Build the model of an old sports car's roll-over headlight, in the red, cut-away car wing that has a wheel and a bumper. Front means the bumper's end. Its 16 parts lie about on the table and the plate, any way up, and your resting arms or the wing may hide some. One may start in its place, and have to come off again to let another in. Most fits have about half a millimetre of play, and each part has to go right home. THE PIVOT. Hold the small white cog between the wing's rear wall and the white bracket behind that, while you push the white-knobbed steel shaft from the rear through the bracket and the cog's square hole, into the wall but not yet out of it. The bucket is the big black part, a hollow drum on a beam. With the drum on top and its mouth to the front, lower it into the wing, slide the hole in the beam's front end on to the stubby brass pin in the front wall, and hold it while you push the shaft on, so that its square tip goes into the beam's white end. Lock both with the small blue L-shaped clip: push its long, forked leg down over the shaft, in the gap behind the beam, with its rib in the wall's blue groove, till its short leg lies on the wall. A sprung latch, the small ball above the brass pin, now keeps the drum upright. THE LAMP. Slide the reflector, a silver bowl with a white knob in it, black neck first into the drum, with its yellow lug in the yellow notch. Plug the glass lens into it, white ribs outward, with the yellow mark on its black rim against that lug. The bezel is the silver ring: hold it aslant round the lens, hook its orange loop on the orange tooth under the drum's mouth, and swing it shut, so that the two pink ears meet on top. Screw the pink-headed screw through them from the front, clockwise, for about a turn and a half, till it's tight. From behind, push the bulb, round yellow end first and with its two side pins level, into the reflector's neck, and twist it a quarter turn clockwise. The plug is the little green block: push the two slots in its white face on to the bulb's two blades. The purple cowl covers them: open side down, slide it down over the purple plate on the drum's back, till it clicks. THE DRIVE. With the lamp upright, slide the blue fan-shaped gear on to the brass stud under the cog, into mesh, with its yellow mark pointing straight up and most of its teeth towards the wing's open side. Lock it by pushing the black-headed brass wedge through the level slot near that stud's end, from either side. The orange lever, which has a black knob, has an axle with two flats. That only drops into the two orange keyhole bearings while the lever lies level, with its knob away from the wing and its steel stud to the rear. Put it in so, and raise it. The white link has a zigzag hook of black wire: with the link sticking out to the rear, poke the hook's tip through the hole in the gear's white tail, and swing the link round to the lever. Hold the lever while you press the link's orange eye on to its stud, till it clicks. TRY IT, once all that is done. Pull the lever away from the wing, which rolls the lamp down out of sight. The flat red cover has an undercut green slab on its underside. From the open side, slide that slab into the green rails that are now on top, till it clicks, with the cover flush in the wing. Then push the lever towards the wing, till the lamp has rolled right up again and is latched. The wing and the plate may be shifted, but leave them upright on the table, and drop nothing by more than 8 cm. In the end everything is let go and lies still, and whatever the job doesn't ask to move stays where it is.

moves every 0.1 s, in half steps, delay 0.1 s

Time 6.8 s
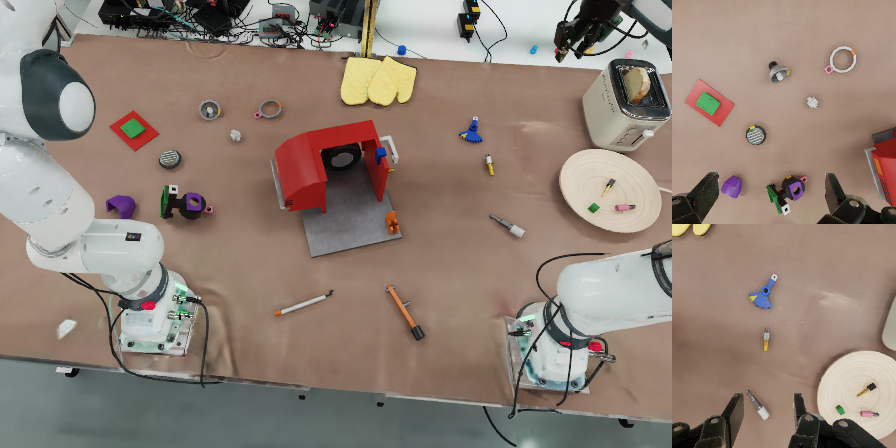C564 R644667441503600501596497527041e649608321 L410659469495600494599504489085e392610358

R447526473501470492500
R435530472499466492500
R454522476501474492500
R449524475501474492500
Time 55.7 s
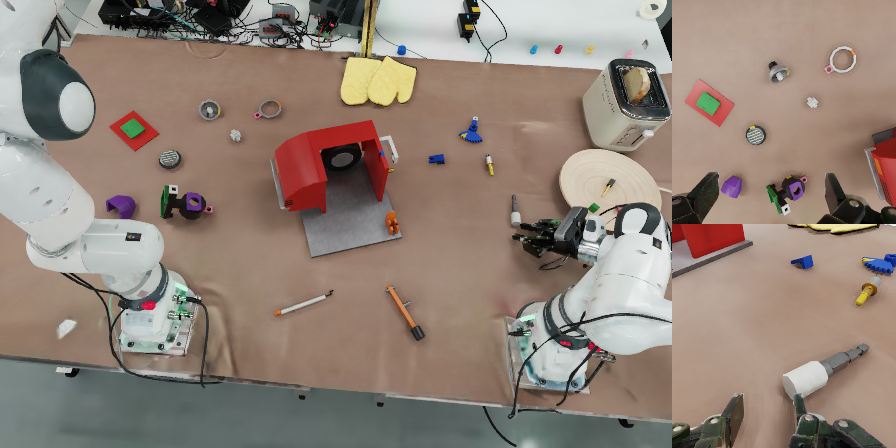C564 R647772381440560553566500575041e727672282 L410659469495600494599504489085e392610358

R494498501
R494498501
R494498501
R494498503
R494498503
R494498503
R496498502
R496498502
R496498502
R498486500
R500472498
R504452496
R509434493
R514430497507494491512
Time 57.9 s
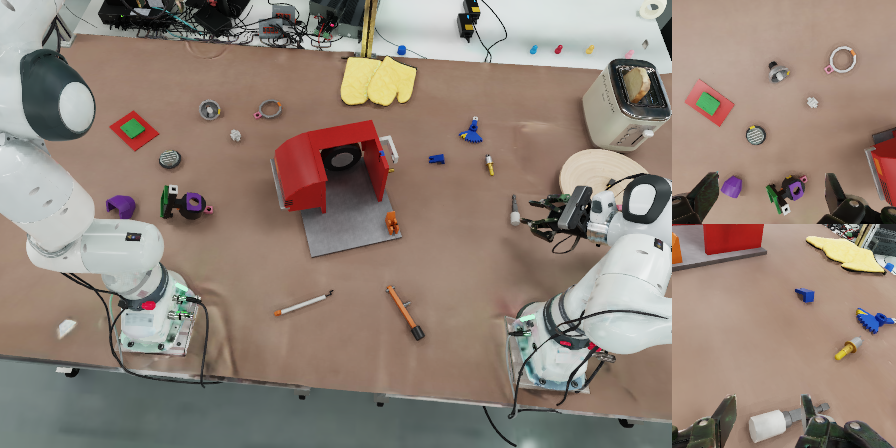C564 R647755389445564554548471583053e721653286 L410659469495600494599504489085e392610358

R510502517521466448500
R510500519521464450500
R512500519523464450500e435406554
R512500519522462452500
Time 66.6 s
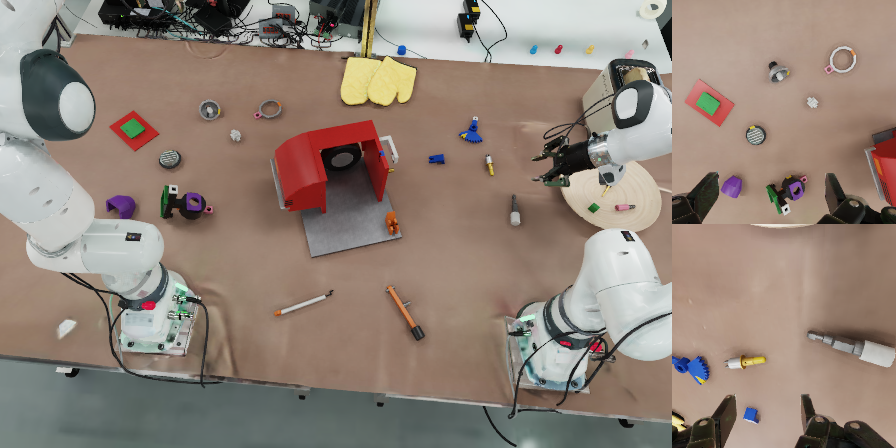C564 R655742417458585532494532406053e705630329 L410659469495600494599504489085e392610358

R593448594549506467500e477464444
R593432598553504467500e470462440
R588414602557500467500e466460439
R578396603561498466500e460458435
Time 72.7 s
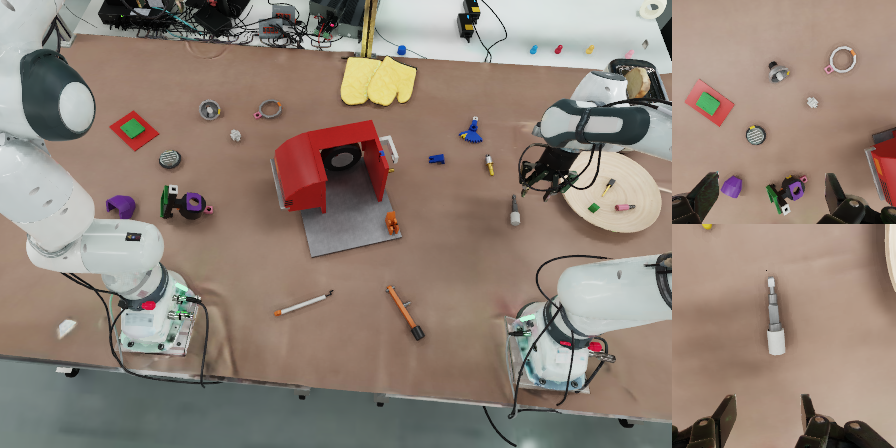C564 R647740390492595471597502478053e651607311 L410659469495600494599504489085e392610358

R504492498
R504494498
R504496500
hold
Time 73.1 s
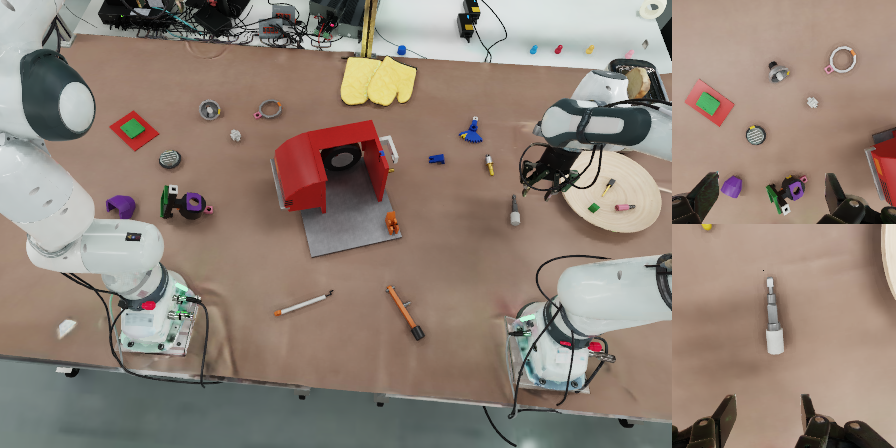C564 R648739390493596472598501478053e651607310 L410659469495600494599504489085e392610358

hold
hold
hold
R500518500500500500488
R500536502500500500488
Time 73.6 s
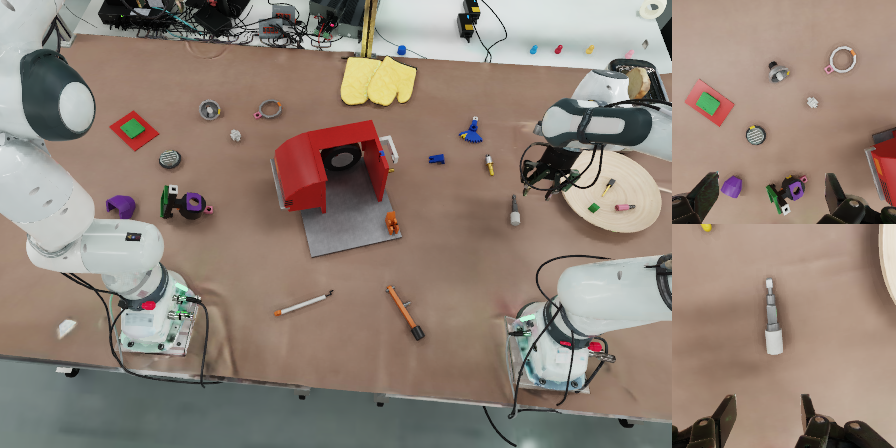C564 R648739391493596472598501478053e651607310 L410659469495600494599504489085e392610358

R501566506500500500489
R499594514
R499594516
R497606516496498500500
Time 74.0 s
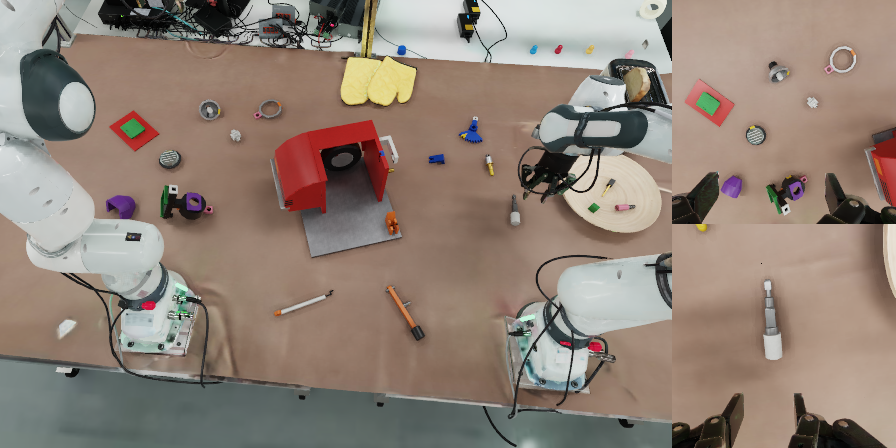C564 R648746391493596473597500478041e651607314 L410659469495600494599504489085e392610358

R498610518494496501500
R498602518496496502500
R497598516
R497588516
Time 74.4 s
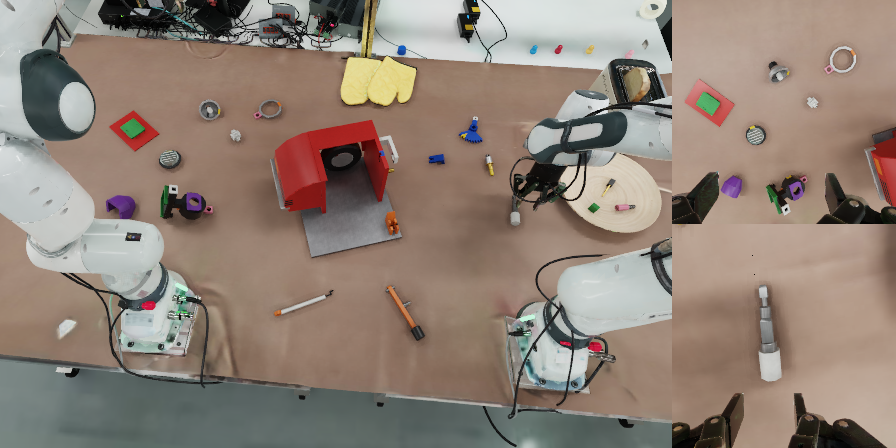C564 R649758391494596471597499478041e651608325 L410659469495600494599504489085e392610358

R496578516
R494568517498496504500
R494560517498496504500
R494546517
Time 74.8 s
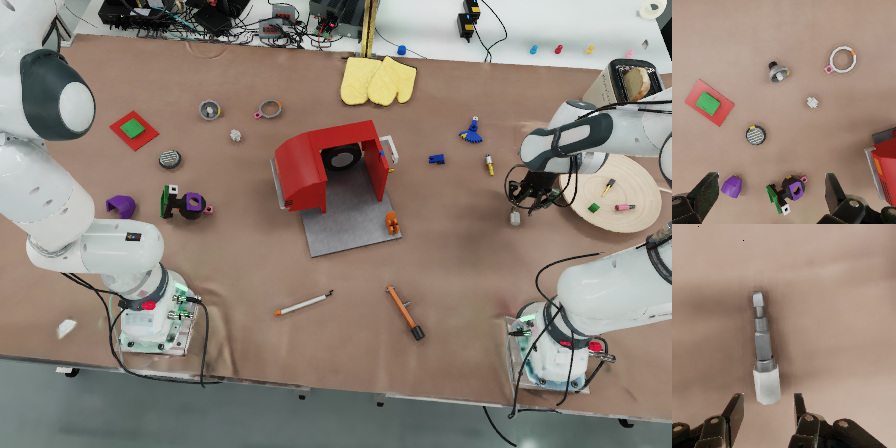C564 R649764391495595471598499478041e651610332 L410659469495600494599504489085e392610358

R493542513
R493540511
R493542507
R492544505
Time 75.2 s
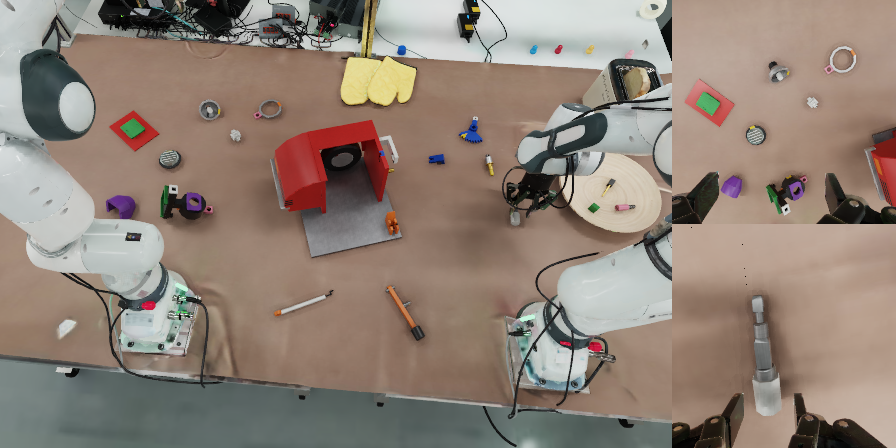C564 R649767392495595470598498478041e651611336 L410659469495600494599504489085e392610358

R492546503
R494544503
R494538503
R494532505
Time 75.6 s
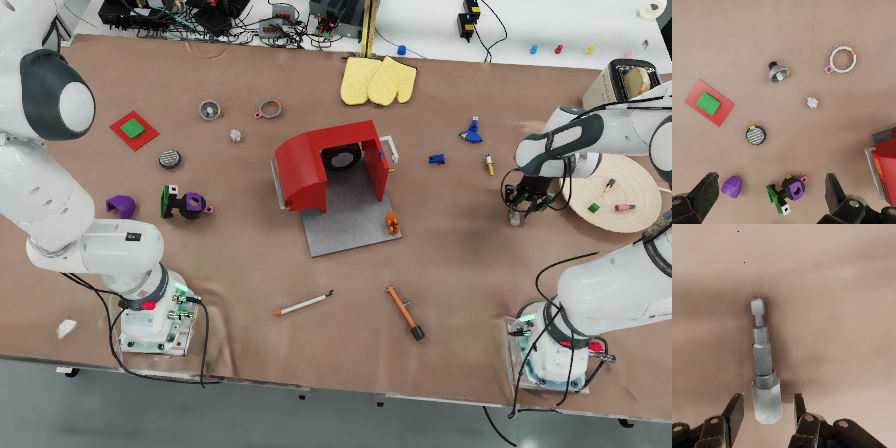C564 R648770391495595470598498478041e651612338 L410659469495600494599504489085e392610358

R492528505
R493526507
R493526507
R495524507
R494524505
R494526505
R494524505
R494524505
R494524505
R494524505
R494524505
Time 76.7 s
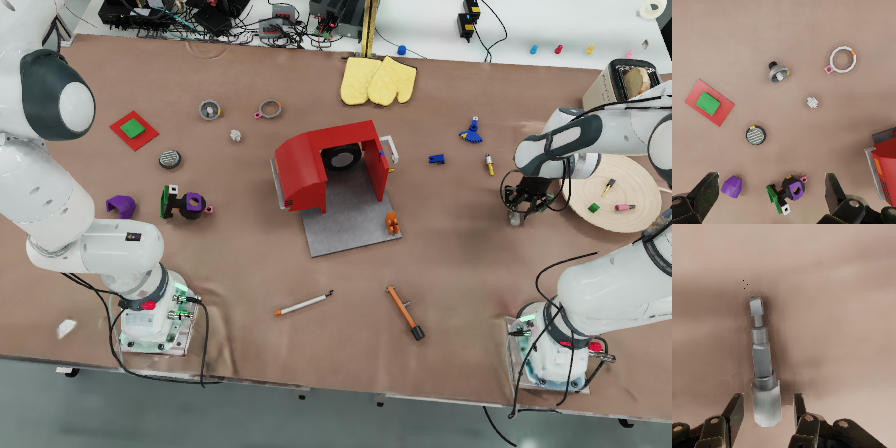C564 R648770391495595470598498479041e651613339 L410659469495600494599504489085e392610358

R494524505
R494520503
R496512502
R496504504
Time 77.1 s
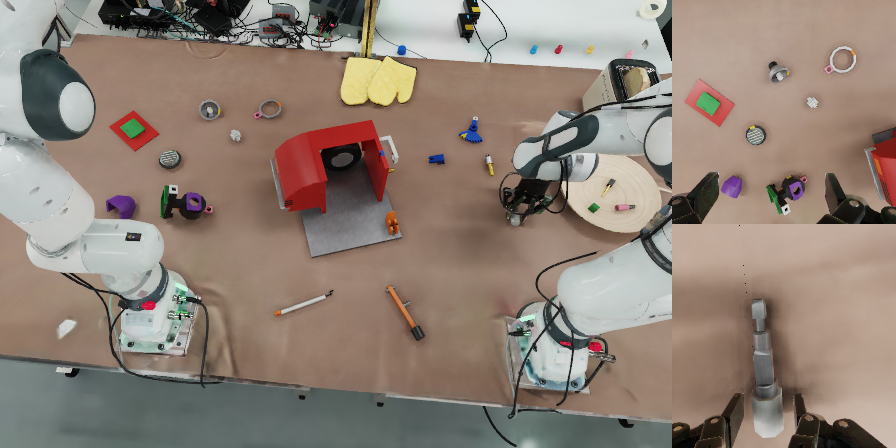C564 R648773391494595470598500480041e651613341 L410659469495600494599504489085e392610358

R497500506
R497498508
R497498506
R497498506
R497498506
R497498506
R497498506
R496498504
R496498504
R498500504
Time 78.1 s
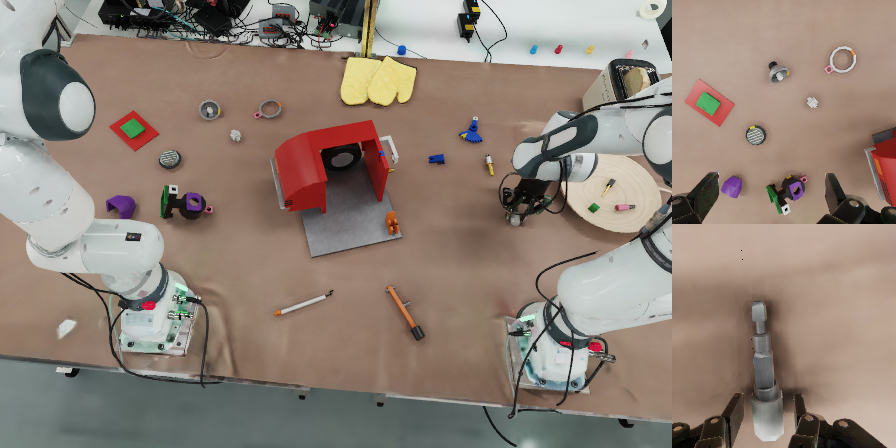C564 R648773391494595470598500480041e651614342 L410659469495600494599504489085e392610358

hold
hold
hold
hold
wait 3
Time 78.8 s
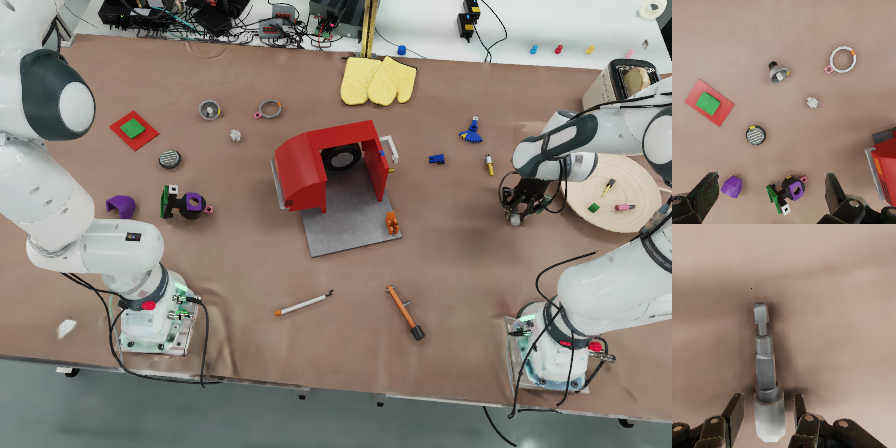C564 R648773392493595470598501480041e651614342 L410659469495600494599504489085e392610358

hold
hold
hold
hold
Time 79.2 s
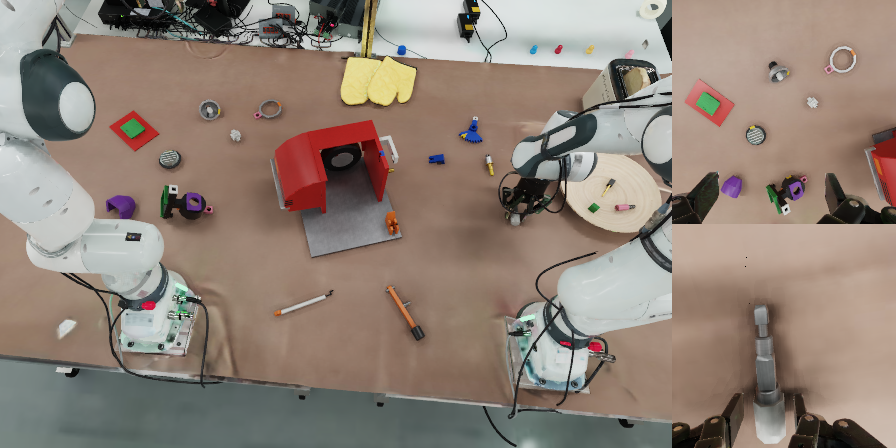C564 R648774392493595470598501480041e651614342 L410659469495600494599504489085e392610358

R498498498500500500460
R498498498500500500460
R498484498500500500460
R500468498500500500473
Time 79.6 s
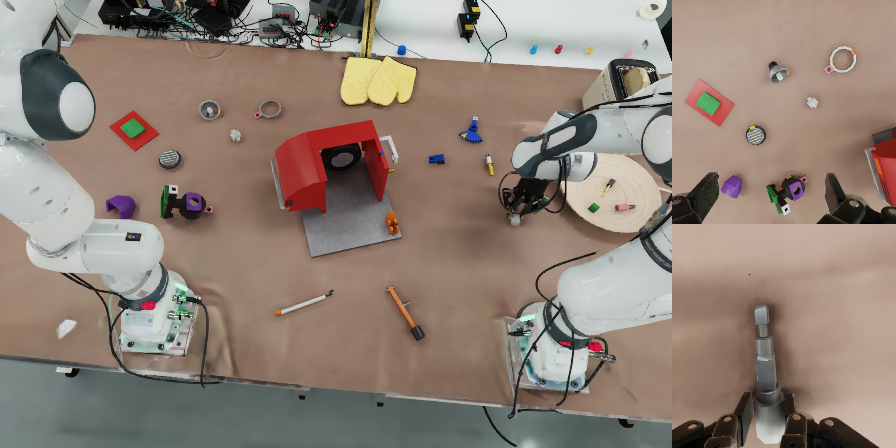C564 R648774392493595470598501480024e651614342 L410659469495600494599504489085e392610358

R500442500500500500475
R500416502500500500475
R502400502500500500475
R504394500
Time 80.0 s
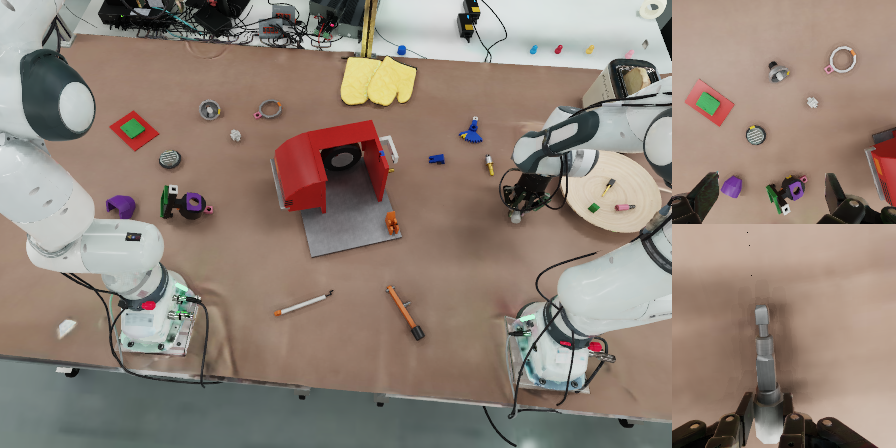C564 R647768393492595469598501480024e651613339 L410659469495600494599504489085e392610358

R505416493
R505442489
R507466487
R506480483
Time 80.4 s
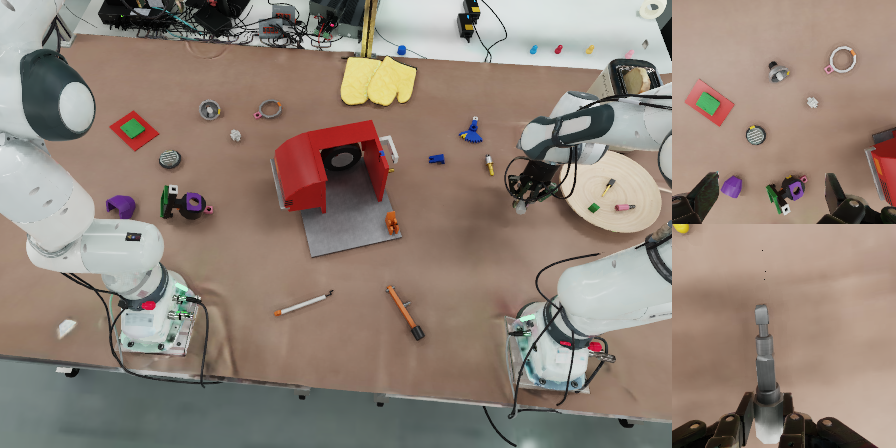C564 R647760395492595470598502480024e651610332 L410659469495600494599504489085e392610358

R506484483
R508484483
R506484483
R506484483
R506484483
R506484483
R506484483
R509484485
R507484487
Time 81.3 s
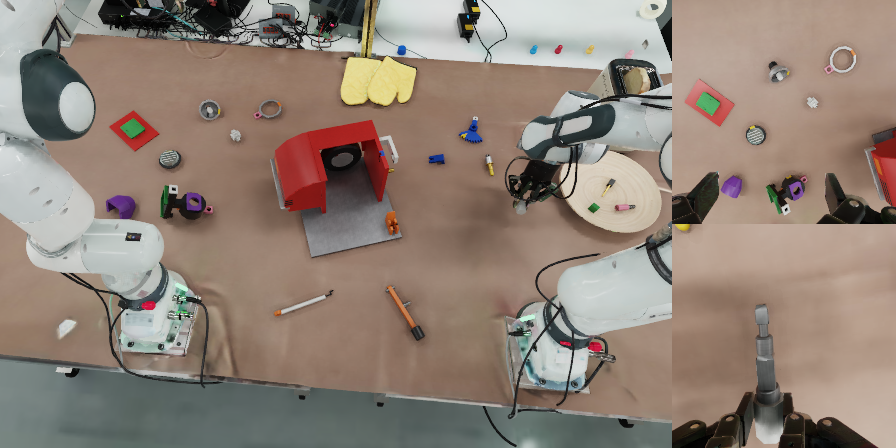C564 R647760394492595469598502480024e651610332 L410659469495600494599504489085e392610358

R507488491
R507492493
R508494495
R508496497
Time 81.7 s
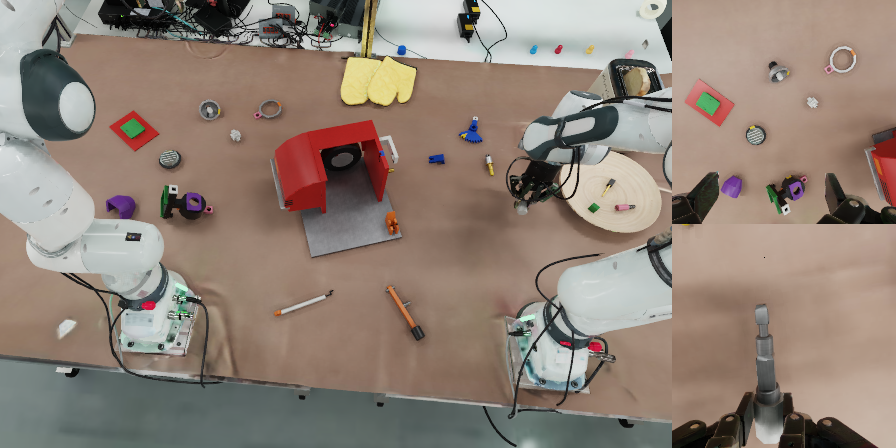C564 R647758393492595469598502480024e651609329 L410659469495600494599504489085e392610358

R508496497
R508496499
R508496499
R508496499
R508496499
R508496499
R506496499
R504496498
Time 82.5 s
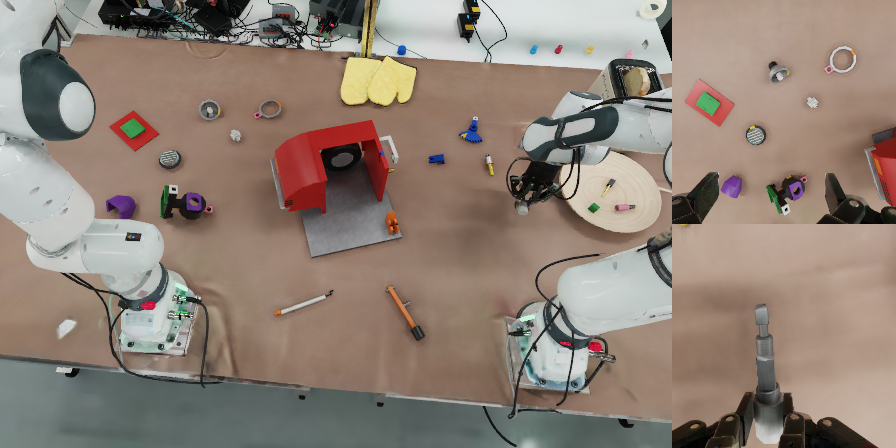C564 R647758393493595469598501480024e651609329 L410659469495600494599504489085e392610358

R504498498
hold
hold
hold
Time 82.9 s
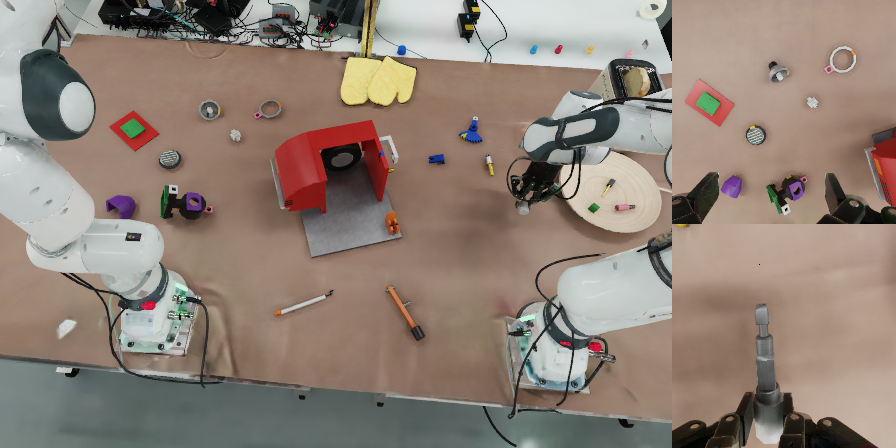C564 R648758393493595470598501480024e651609329 L410659469495600494599504489085e392610358

hold
R496502504500492500490 L499510488496506502471
R493502509502486500490 L498522476493512507471
R481504516502474500490 L498542454487520511473
R470504525502464502490 L494560436482528518489
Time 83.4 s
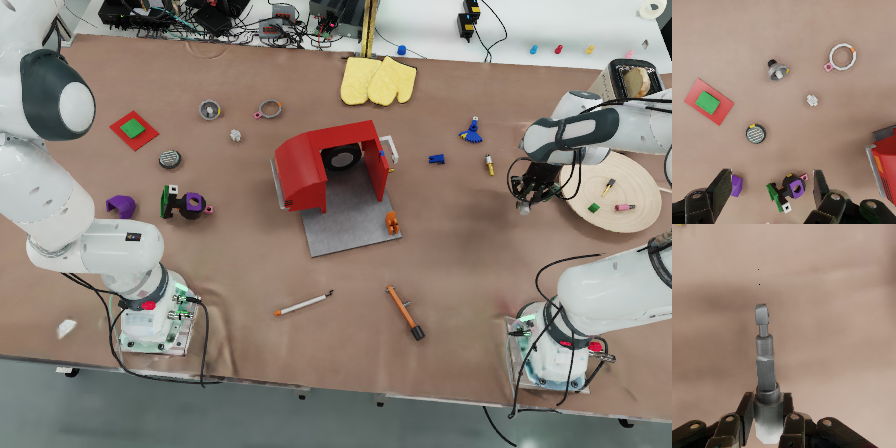C564 R648758393495595469599499483024e650609329 L410660468495600492599504485056e393610358

R470504525502468502490 L493550442485524515500
R467506531500464504490 L488550433486528517500
R467510535500458504490 L483550425484532520500
R471512535498460504490 L481542429486528519500
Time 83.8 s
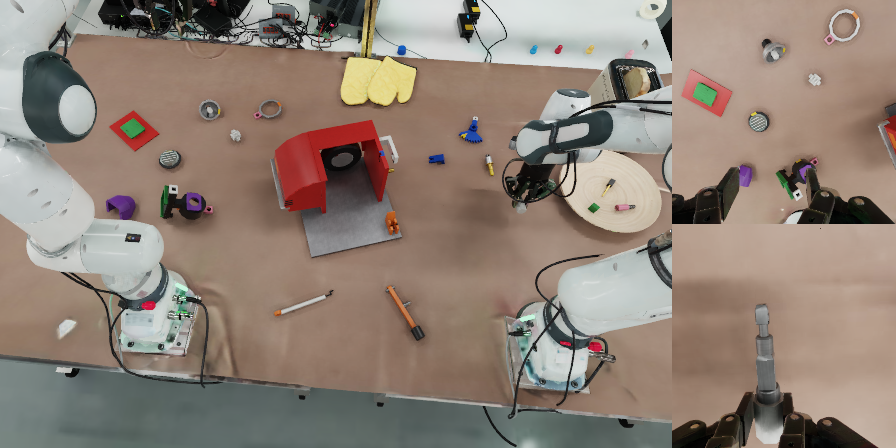C564 R645757394500596470600499497024e650609329 L411668462488598485596508474056e393610357

R467516537498458504490 L483548421484530522500
R463522538496456504490 L482552417484534522500
R465524535496460504490 L481548425486532519500
R463526538494458505490 L481552421484532520500
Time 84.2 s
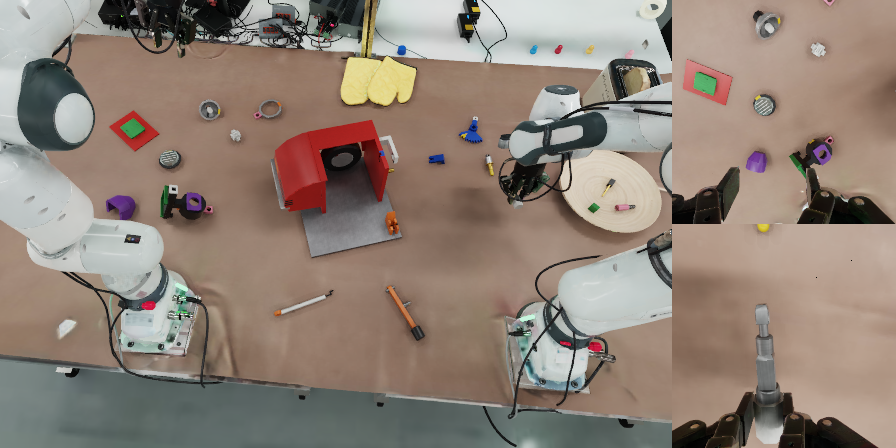C564 R642756397505596473599499515024e648609329 L410675453478595479591513460056e394609354

R462528540494454505490 L480554419482534522500
R464528540494458505490 L479548428486532519500
R462528540496458504490 L481552423484534520500
R460528540496456504490 L479554422484536520500
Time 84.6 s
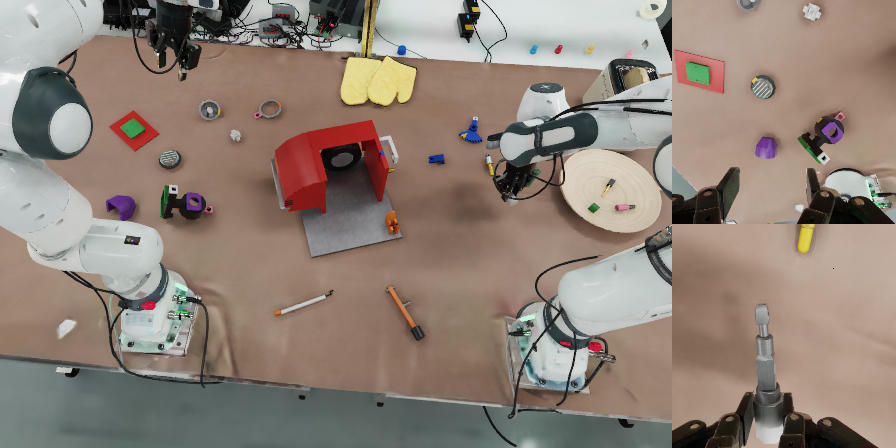C564 R638757401511596474594499535024e647610332 L410684443465590473582515445056e395609350

R461528538496460504490 L479546430486532519500
R458528540496456504490 L479550428486534519500
R456530542496454504490 L479552428486536519500
R460530540496458504490 L480546436488534517500
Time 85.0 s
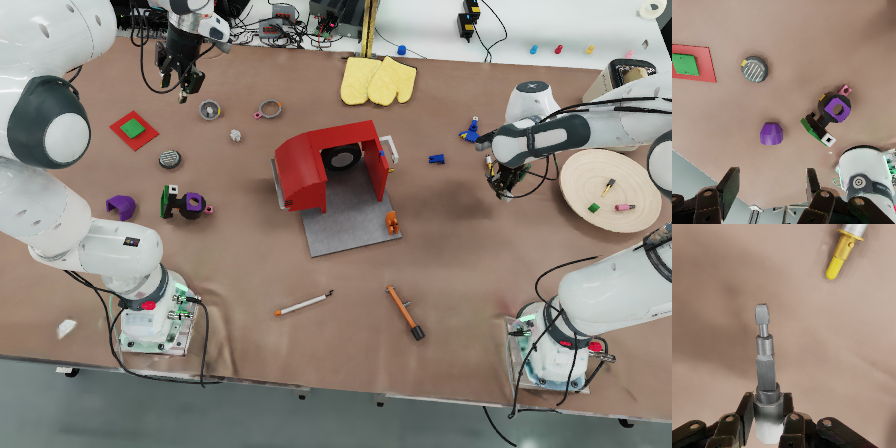C564 R635757403515596476587499550024e646611334 L409691434456584470574516434056e396608348

R458530540496458504490 L480550434488536517500
R456532542496456504490 L480554432486538517500
R458532540496460504490 L481546442487534515500
R454532540497458506490 L480550438488536517500
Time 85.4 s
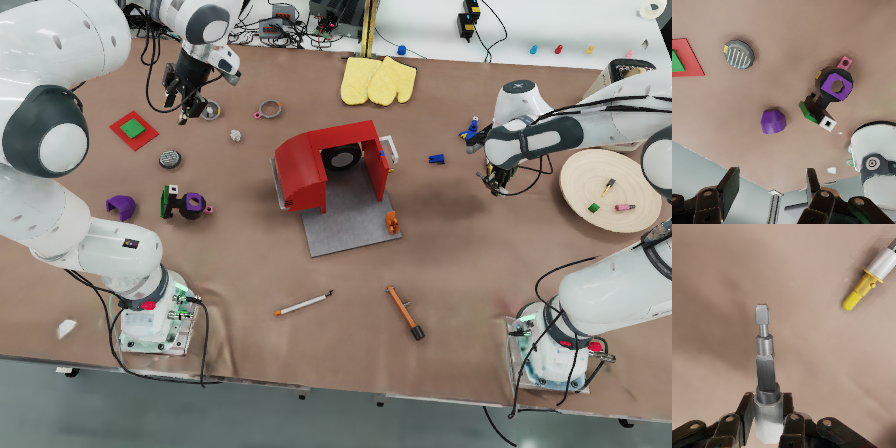C564 R632758407520596480574498567024e644612337 L408700423443576469560513422056e397608345

R452534543497454506490 L480554436486538517500
R454534540497458506490 L481548444489534515500
R452534541497456506490 L480552440487536515500
R450534541497454506490 L478552438485538515500
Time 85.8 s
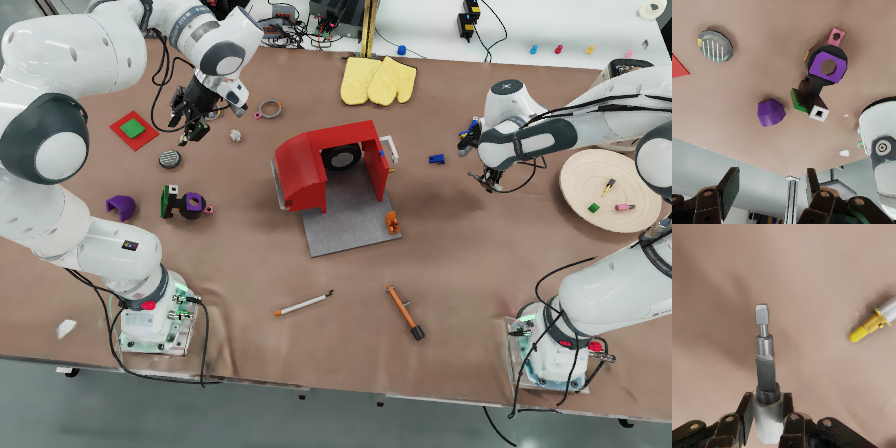C564 R628758411524596484561499580024e643613339 L408708415433569471548510413056e398608344

R453534538497458506490 L479544446487536513500
R451534539497458506490 L479550444485538515500
R450534541496454504490 L481554442485540515500
R451534537496460504490 L481548450487536513500
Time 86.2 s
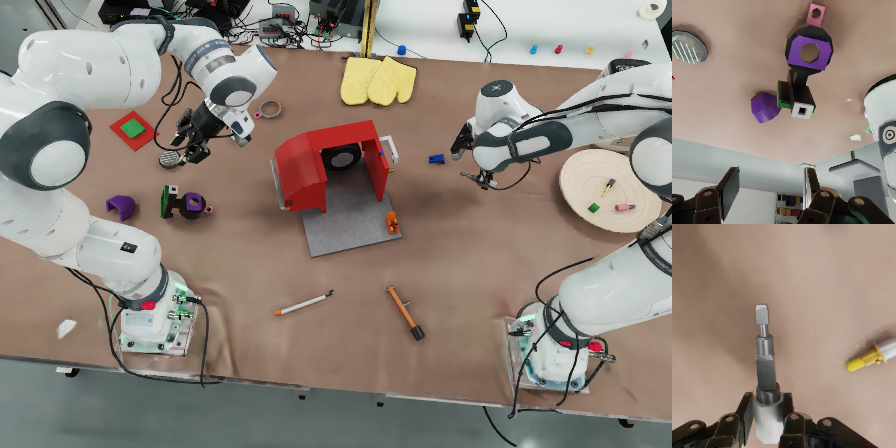C564 R625758414526596488546498589024e642613340 L407715407426562475536506407056e399608343

R445536539497454506490 L483548451487534513500
R442538542497450506490 L484546457485532513500
R440538546497444506490 L485534473489526509500
R436538546497440506490 L489524489493518507500
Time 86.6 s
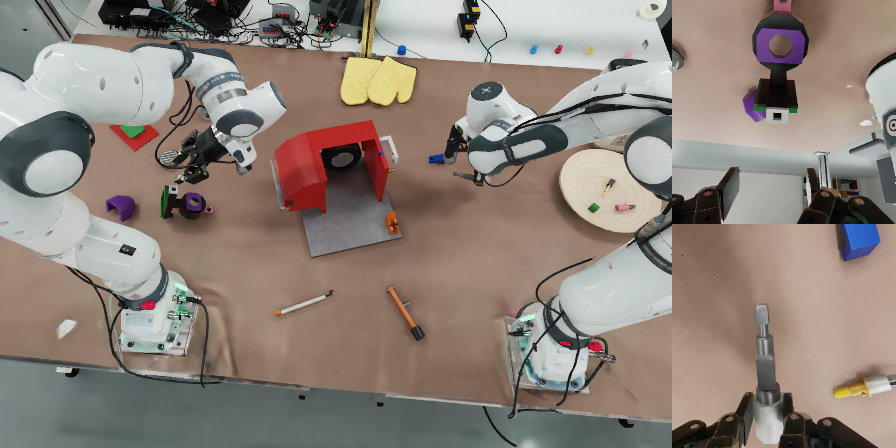C564 R621759418528596494527498596024e641614342 L406721398419555481523501403056e400608342

R438540546495440507490 L492514501496512502500
R438544544495440507490 L493510509498510500500
R447554535494456505490 L493508509500508500500
R454564528494470505490 L493508509500508500500
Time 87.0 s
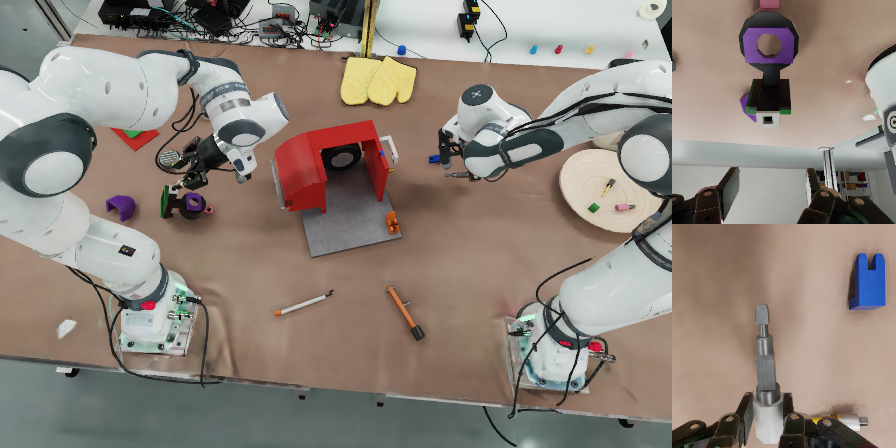C564 R616760423528596503498498600024e640616345 L405723396417553483520500402056e401608342

R462560520494482505490 L493508509500508500500
R467560517495488507490 L493508509500508500500
R471558515495490507490 L493508509500508500500
R473556515497492506490 L493508507500508500500
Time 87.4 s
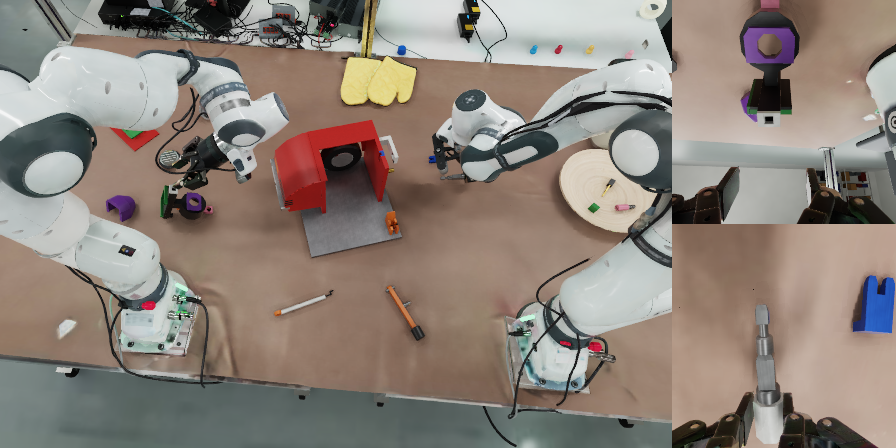C564 R614765424528596503493499600024e639618348 L405723397417553484519500402056e401608342

R477554514496494504490 L494508505500506500500
R477548514496494504490 L496504500
R477548514496496504490 L496502500
R475550512498496504490
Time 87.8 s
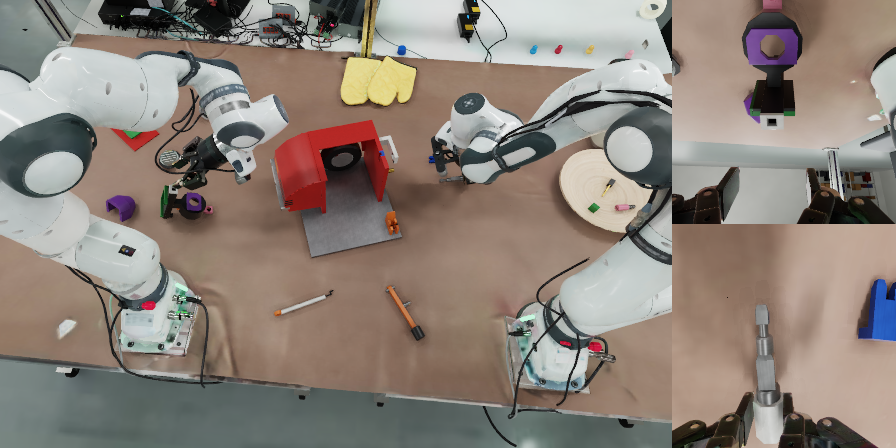C564 R614767424528596503492499600024e638619350 L405723397417553485518500402056e401608342

R475552512498496504490
R475548510498498504490
R475544510
R475538510
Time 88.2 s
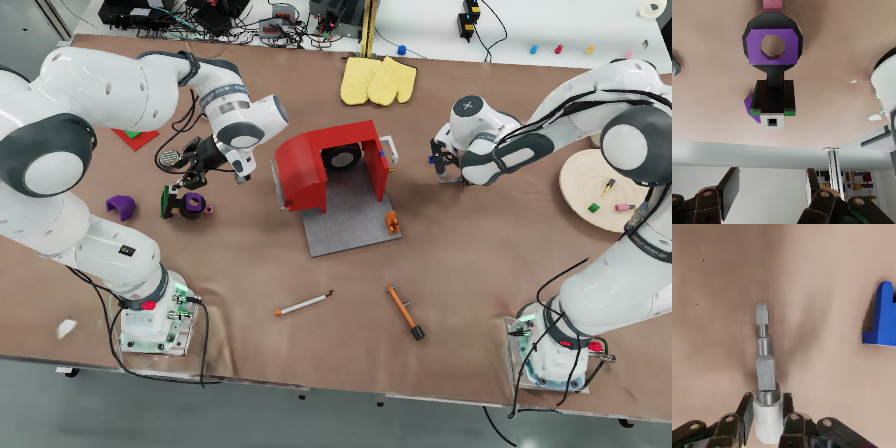C564 R614770424528596503491499600024e638620352 L405723397417553485517500401056e401608342

R475534512498498504526
R475534512498498504526
R475534510498498504526
R477534510498498504520
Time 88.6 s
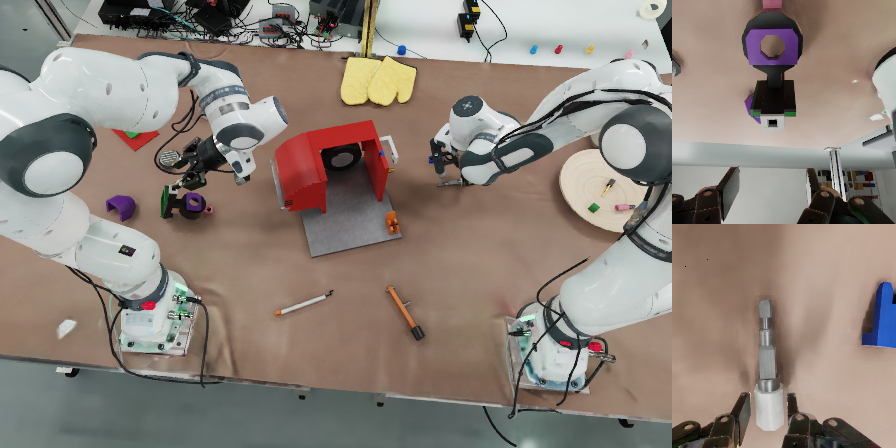C564 R614770424528596503491499600043e638620352 L404724397416553486517500401056e401608342

R477534508498498504507
R477536508
R477536508
R476536506
R476536506
R476536506
R476536506
R476536506
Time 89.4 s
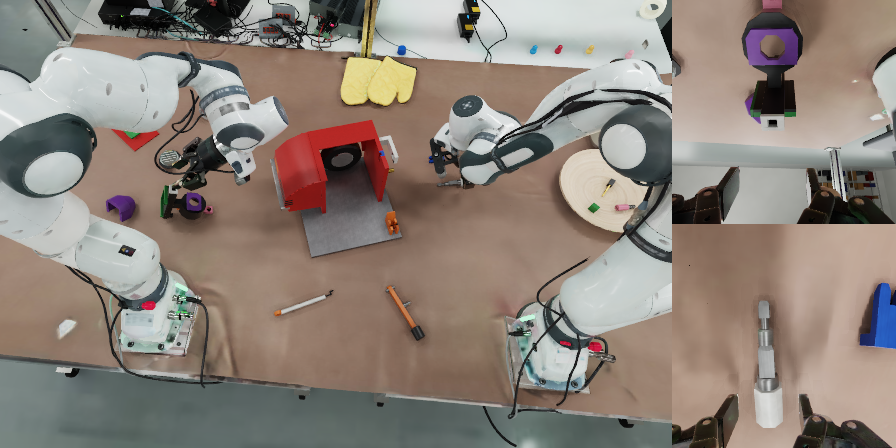C564 R613770425528596504491499600050e638621353 L404724397416553486516500401056e401608342

R480534506
R486528505
R494518505
R498506502
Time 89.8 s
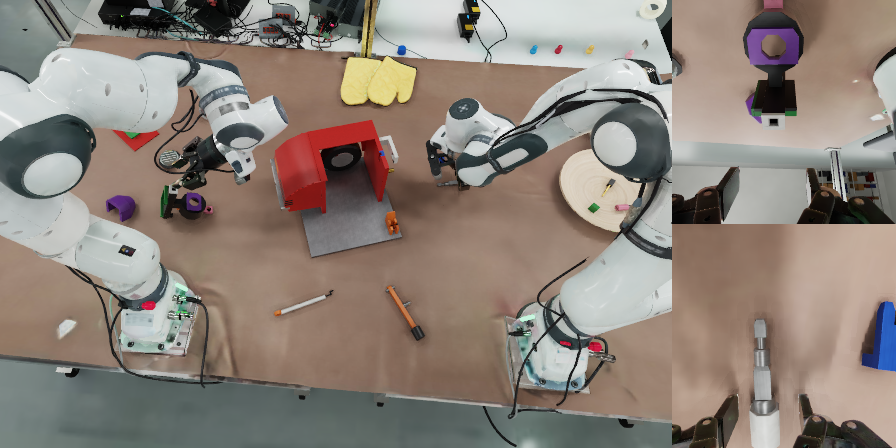C564 R611774425526596503490500600050e637623355 L404723398417553486516500401056e401608342

hold
R502494500
R502492498
R502492498
R502492496
R502494496
R504494496
R504494496
R504494496
R504494496
R504494496
R500480496 L500518500500500500488
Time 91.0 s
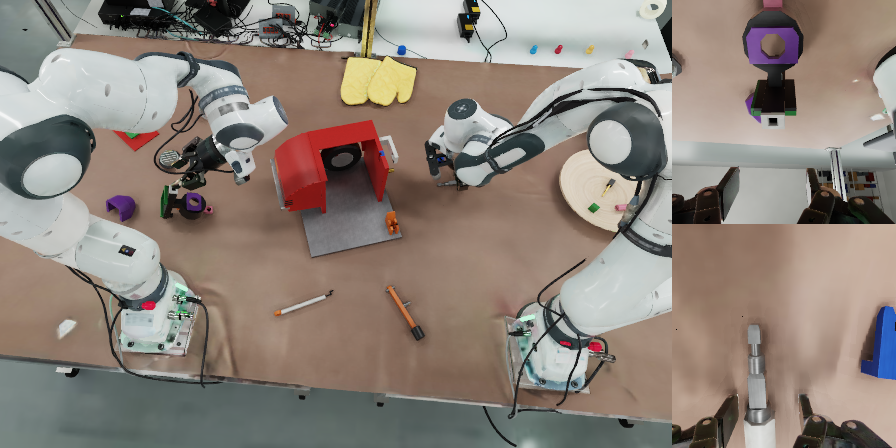C564 R611775426526596503490500600050e636624356 L404723397417553486516500401056e401608342

R497468494 L496536500500500500488
R497454494499500510492 L492564501500500502489
R497442492498500520492 L486588503
R499444490496500520492 L488580503
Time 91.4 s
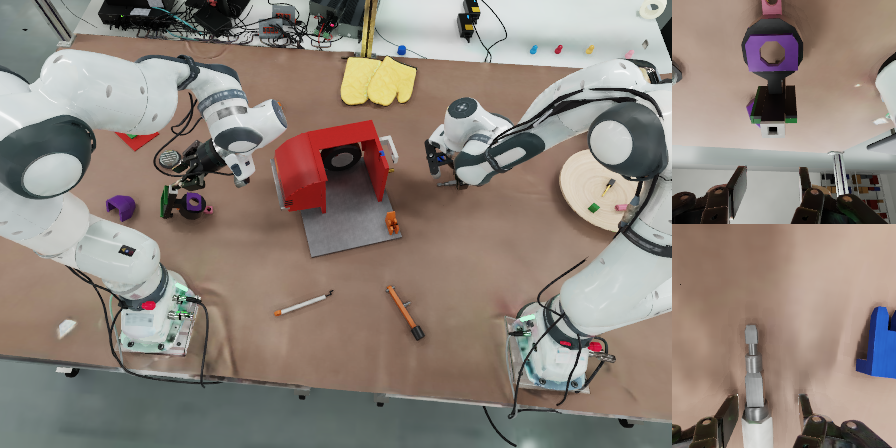C564 R610774427525597503491499600046e637623356 L404727397417555488514500401044e401608343

R511442485495498531500 L478590502500494504500
R516442480496498541500 L468594503500492504500
R516452476497496534500 L472576503500492504500
R524452478497496536500 L466562497500492504500
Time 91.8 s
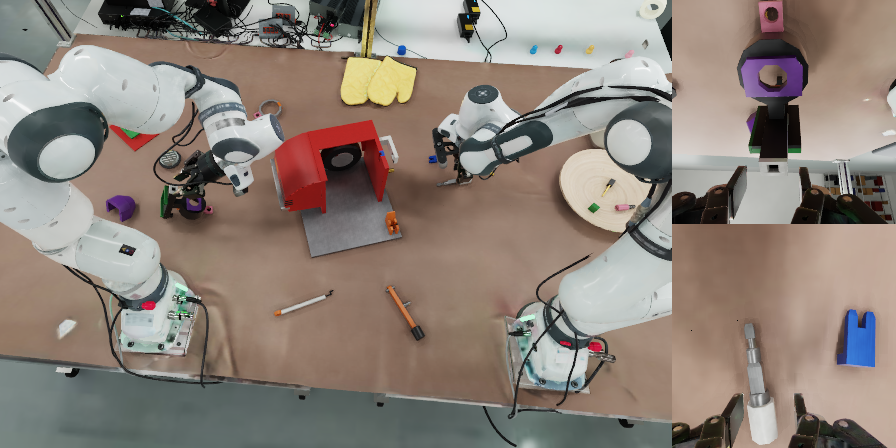C564 R609768428510600501492500600042e641620352 L401738398417554489513500401044e403609349

R524452474498496542500 L463550495500494504500
R524452476496496549500 L474536498502494504500
R532454479499496550500 L482526498502494504500
R538460480499498550500 L492518501504494504500
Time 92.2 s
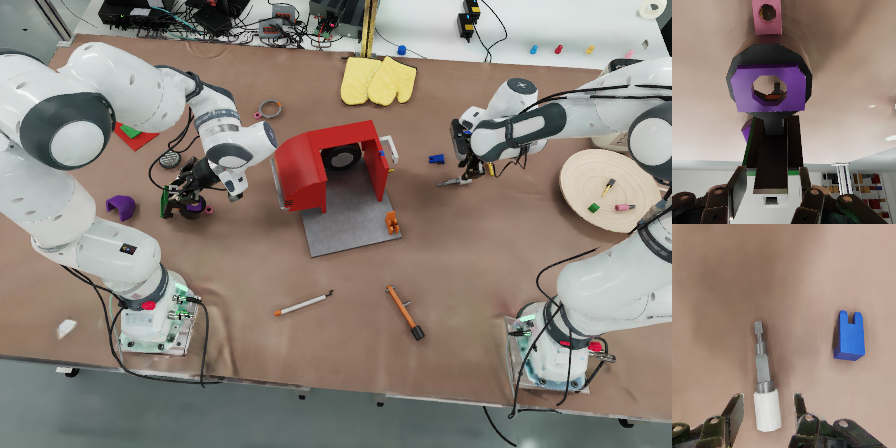C564 R612763427484599498492501600042e648617348 L396743397417554487514499401044e403610353

R538468480499498550500 L496516502504496504500
R532478479499496552500 L498516502504496504500
R526482479499496552500 L498516502
R520492482499496554500 L498516500
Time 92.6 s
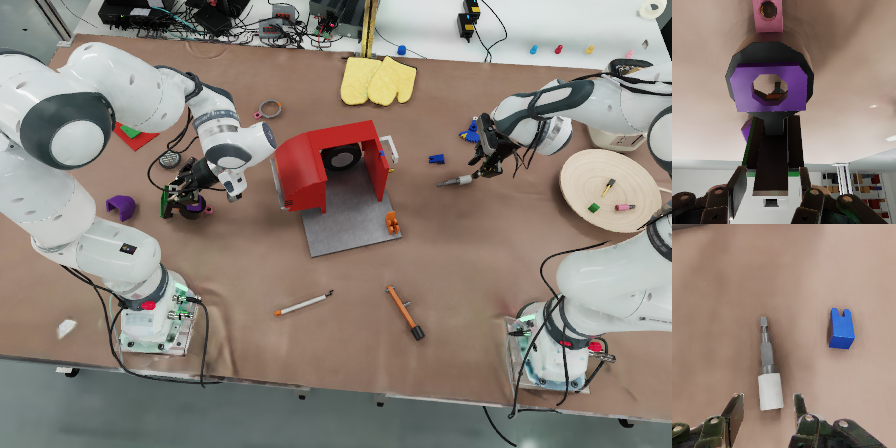C564 R617760427463593498493500600042e654616346 L396743397416554488514500401044e403610354

R513500487497496556500 L498516500
R503514494498496560500 L498516500
R496522504500498562500 L498516500
R487530513500498564500 L498516500
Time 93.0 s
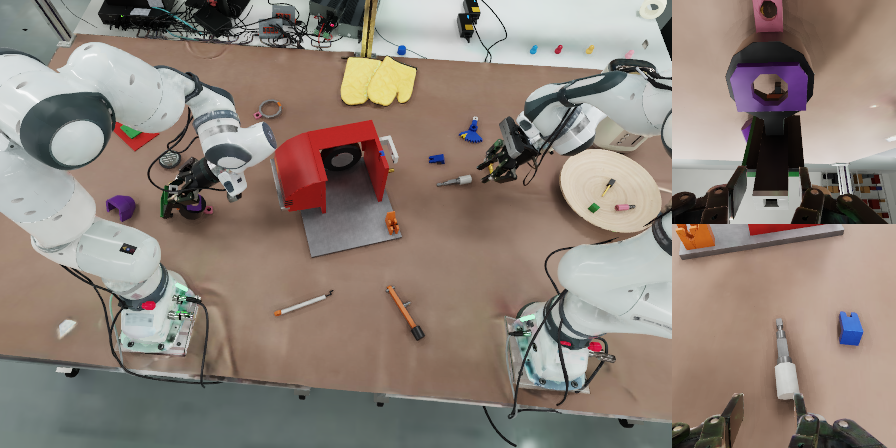C564 R623762423440579494492501600042e664619350 L396743397416553488514500401044e403611354

R482534518502500564500 L498514500
R470532519503500550500 L500512500
R460526522505502536500 L500508502
R460510522506502524500 L502504504
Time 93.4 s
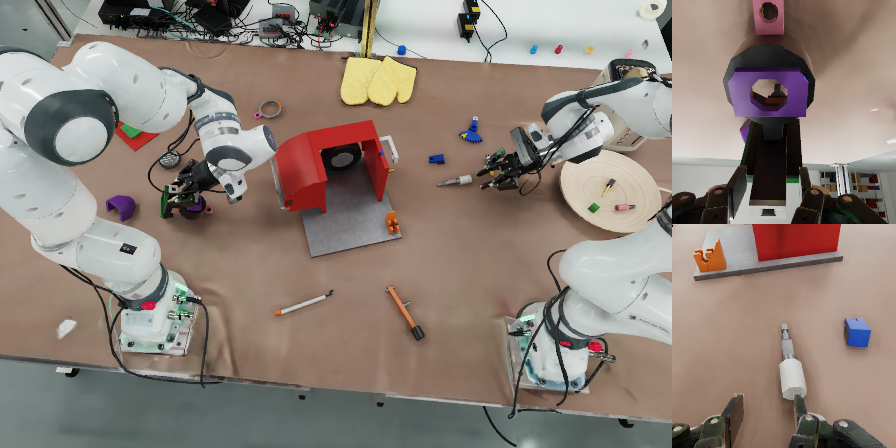C564 R623770422424564492492502600042e675627358 L395745396416552488515501401044e404611355

R458498520507500515500 L503500506
R459490518509500511500 L503498508
R461490518509500509500 L503498508
R463492515509502507500e512510503 L503498508
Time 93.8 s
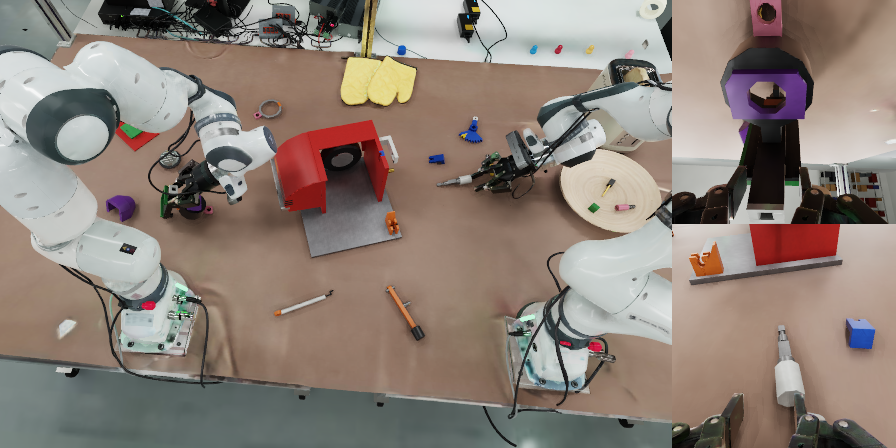C564 R620772422422562491491503600042e678632361 L395745396416552487515501401044e404611356

R469494515509502507500e516510503 L503498508
R469496513509502507500 L503498508
R473498511507502509500 L503498506
R475498508507504509500 L502500504
